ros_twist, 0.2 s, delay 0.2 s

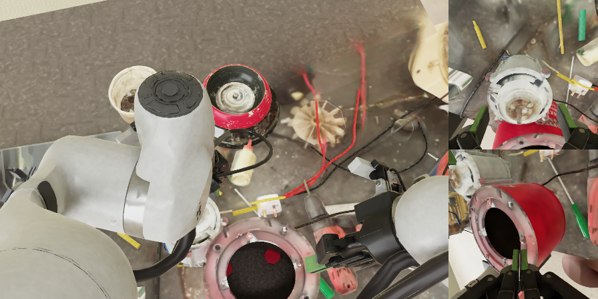R 320 -90 171, 11 63 -77, -13 -76 -64, 1. L 458 71 157, 0 0 -100, 44 -90 0, 86. Camera 136 103 973, 45 -12 -88, -26 -96 0

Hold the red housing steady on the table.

right_twist: {linear: {x: -0.001, y: 0.000, z: -0.013}, angular: {x: 0.00, y: 0.00, z: 0.00}}
right_gripper: {position: 0.000}
left_twist: {linear: {x: 0.000, y: 0.001, z: -0.022}, angular: {x: 0.00, y: 0.00, z: 0.00}}
left_gripper: {position: 0.086}
